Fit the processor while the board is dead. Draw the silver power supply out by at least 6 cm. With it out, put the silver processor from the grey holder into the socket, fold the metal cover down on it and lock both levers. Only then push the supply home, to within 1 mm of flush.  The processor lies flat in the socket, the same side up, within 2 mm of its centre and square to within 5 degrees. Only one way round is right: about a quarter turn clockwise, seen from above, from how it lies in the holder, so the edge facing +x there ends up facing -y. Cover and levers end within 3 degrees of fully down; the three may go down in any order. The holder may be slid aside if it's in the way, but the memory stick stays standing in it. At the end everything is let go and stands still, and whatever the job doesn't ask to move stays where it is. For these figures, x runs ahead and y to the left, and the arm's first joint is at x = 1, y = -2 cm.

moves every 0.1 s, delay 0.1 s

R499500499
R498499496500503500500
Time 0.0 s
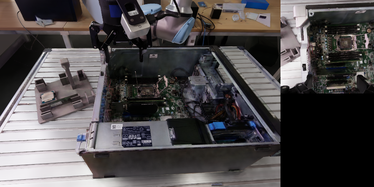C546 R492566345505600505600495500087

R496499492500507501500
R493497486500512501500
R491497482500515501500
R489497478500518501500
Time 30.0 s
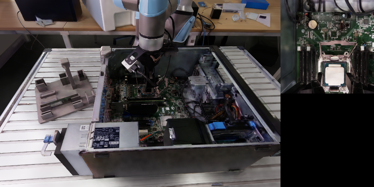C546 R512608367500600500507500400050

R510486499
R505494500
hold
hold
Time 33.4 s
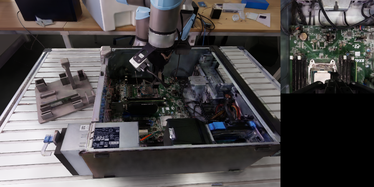C546 R517603360500600500507500400000

R485503492
R485503492
R485504495
R486505496
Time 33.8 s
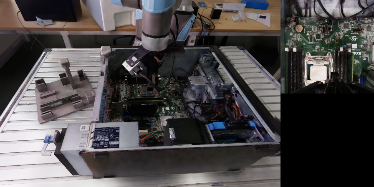C546 R512604357500600500507500400000

R491504498
R493506499
R492506500
R491507500
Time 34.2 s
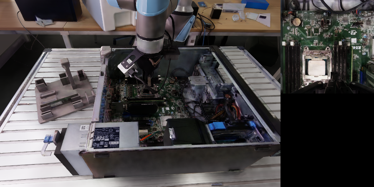C546 R509605356500600500507500400000

R492506501
R494506501
R494506501
R495506501
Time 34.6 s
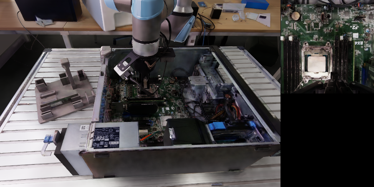C546 R506608356500600500507500400000

R495506501
R495505501
R496505501
R496504501
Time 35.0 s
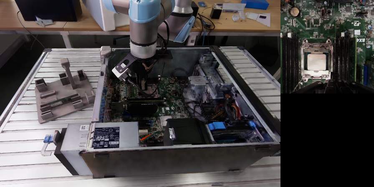C546 R504609356500600500507500400000

R497504501
R496503500
R497503500
R498503501
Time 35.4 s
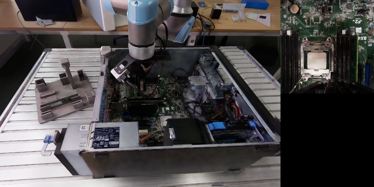C546 R503611357500600500507500400000

R499503501
R499503501
R498503500
R498503501
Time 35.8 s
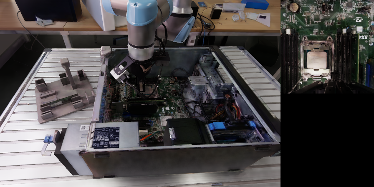C546 R503611357500600500507500400000

R498504501
R499503501
R499503501
R499503501
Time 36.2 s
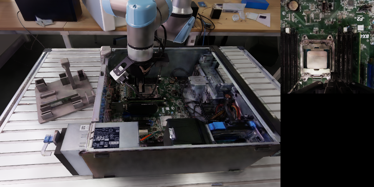C546 R503612357500600500507500400000

R499504501
R498503501
R499502501
hold
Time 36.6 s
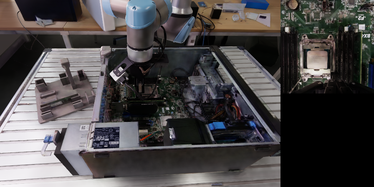C546 R502613357500600500507500400000

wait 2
R499495500
R499490500
R494482503500500500540
R488477506500500500540
